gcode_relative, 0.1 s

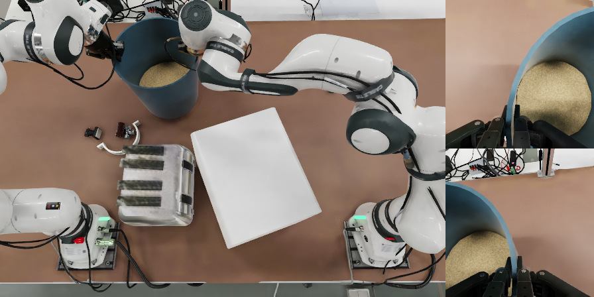R 552 114 289, 46 9 -88, 0 -99 -11, 11. L 534 398 287, 26 -9 -96, 6 -99 11, 11. Camera -93 19 1047, 35 1 -94, 0 -100 -1

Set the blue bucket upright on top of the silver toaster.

T1 G91 G1 X0.2 Y-0.4 Z0.4 A0.0 B0.0 C0.0 S0.0
T2 G91 G1 X0.0 Y0.0 Z0.0 A0.0 B0.0 C0.0 S0.0
